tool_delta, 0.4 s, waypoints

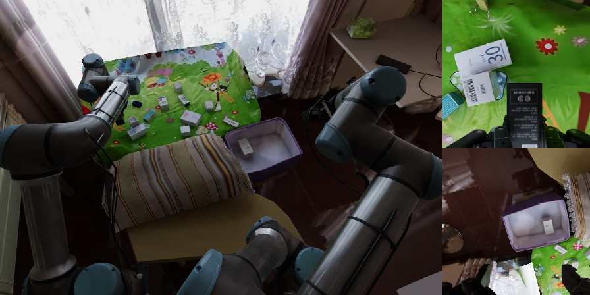R 296 622 527, -2 88 48, -100 1 -6, 88. L -506 973 866, 0 100 -1, -94 0 -33, 34. Camera 1179, -1 82 57, 100 1 0

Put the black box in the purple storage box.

L499498492500500499499
